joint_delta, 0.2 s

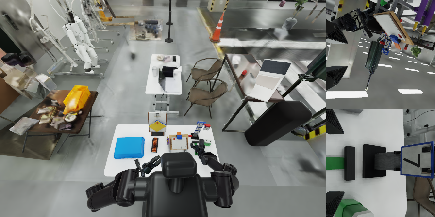R joints -24 -38 62 -62 -68 -2 -20, 512 -324 42, 72 -5 -70, -6 -100 0, 99. L joints 12 53 -43 -97 122 24 -47, 267 78 281, 55 -82 17, 17 31 93, 43. Camera -81 67 1420, 62 -1 -79, 1 -100 2

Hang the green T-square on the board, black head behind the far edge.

R481536501569508494530499 L500500500500500500500501
